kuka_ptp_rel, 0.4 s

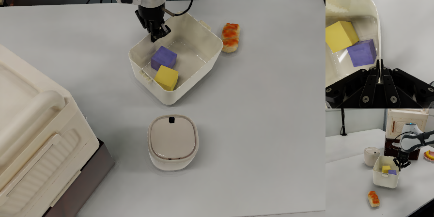R joints 1 -10 5 -132 1 125 53, 490 65 122, 2 4 -100, -73 -69 -4, 3. Camera 1060 75 864, -40 2 -91, 0 100 2

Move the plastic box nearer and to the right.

PTP_REL {A1 -0.21, A2 -0.10, A3 -0.44, A4 -1.55, A5 0.17, A6 1.50, A7 -1.07}
GRIP(0.3)
